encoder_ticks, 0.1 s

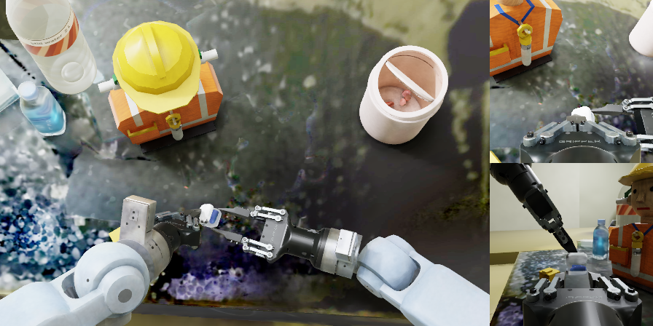R joints -52 51 -17 86 32 21 -25, 426 10 90, 47 88 -11, 88 -47 0, 34. L joints 5 -38 56 -115 -101 25 -37, 443 43 112, 43 -42 -80, -46 -86 21, 0. Camera 160 19 1231, 30 -6 -95, -19 -98 0
1453,2624,1849,3021,2409,2290,1767,34,2102,1620,2683,737,901,2336,1628,0

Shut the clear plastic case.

1453,2624,1849,3021,2409,2290,1767,0,2109,1606,2690,735,905,2328,1614,0
